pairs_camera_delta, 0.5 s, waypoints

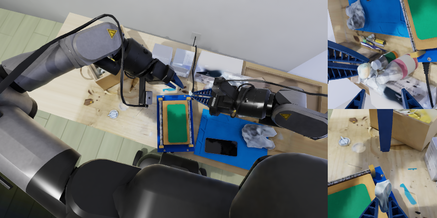R 117 -51 569, -79 -16 59, 35 -91 21, 10. L 49 -84 553, 71 37 60, -61 -8 79, 37. Camera 769, 1 -22 -98

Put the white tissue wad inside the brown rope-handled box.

R: position x=+0 y=+0 z=+0 grip=-10 | L: position x=+15 y=+4 z=-19 rotation rx=-2.6 ry=+0.4 rz=+0.5 grip=+1
